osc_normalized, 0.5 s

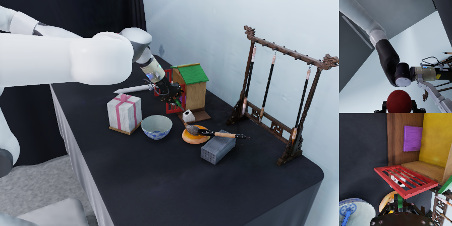R 601 -26 100, 53 -4 -84, 84 -9 54, 9. L 421 137 293, 29 -90 32, 55 -12 -83, 56. Camera 178 -813 621, 38 75 -54, 90 -45 0

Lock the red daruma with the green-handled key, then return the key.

[0.010, -0.004, -0.013, 0.003, 0.003, -0.003, 1.00, 0.000, 0.000, 0.000, 0.000, 0.000, 0.000, -0.33]
